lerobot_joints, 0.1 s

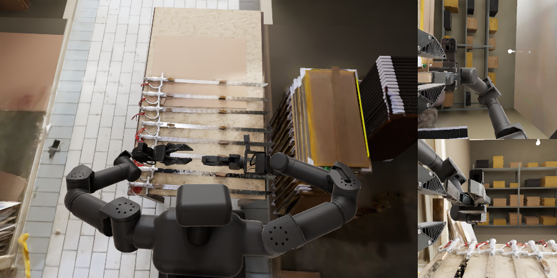R joints -81 -66 115 -119 -141 23 25, 296 10 207, 1 99 -13, -1 -13 -99, 40. L joints -44 62 -94 -97 71 -54 -53, 312 77 245, 0 -95 31, -100 0 0, 40. Camera 39 -21 1313, 31 2 -95, 8 -100 1
{"right_j1.pos": -80.9, "right_j2.pos": -65.6, "right_j3.pos": 114.6, "right_j4.pos": -118.8, "right_j5.pos": -141.1, "right_j6.pos": 23.4, "right_j7.pos": 25.1, "right_grip.pos": 37, "left_j1.pos": -44.4, "left_j2.pos": 61.5, "left_j3.pos": -94.3, "left_j4.pos": -96.8, "left_j5.pos": 70.6, "left_j6.pos": -53.9, "left_j7.pos": -53.5, "left_grip.pos": 37}

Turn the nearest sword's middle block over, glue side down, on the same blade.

{"right_j1.pos": -77.7, "right_j2.pos": -61.3, "right_j3.pos": 113.7, "right_j4.pos": -113.2, "right_j5.pos": -139.4, "right_j6.pos": 23.4, "right_j7.pos": 37.1, "right_grip.pos": 27, "left_j1.pos": -44.4, "left_j2.pos": 61.5, "left_j3.pos": -94.3, "left_j4.pos": -96.8, "left_j5.pos": 70.6, "left_j6.pos": -53.9, "left_j7.pos": -53.5, "left_grip.pos": 37}
